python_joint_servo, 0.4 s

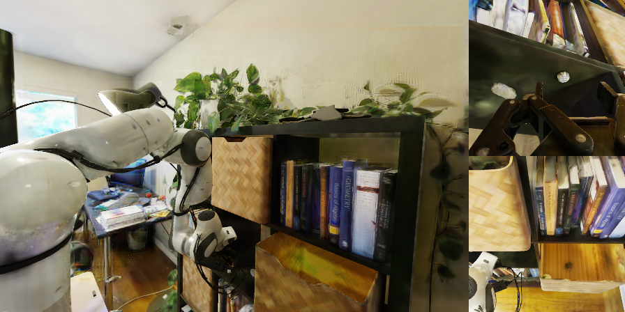R joints 12 64 2 -110 1 203 -7, 618 166 69, 45 14 -88, -31 95 0, 69. Camera 16 -450 653, 72 69 -7, 69 -73 2
arm.servo_j([0.208, 1.118, 0.041, -1.922, 0.011, 3.552, -0.123])
arm.gripper.move(0.069)

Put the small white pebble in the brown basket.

arm.servo_j([0.186, 1.163, 0.057, -1.889, -0.023, 3.581, -0.135])
arm.gripper.move(0.070)
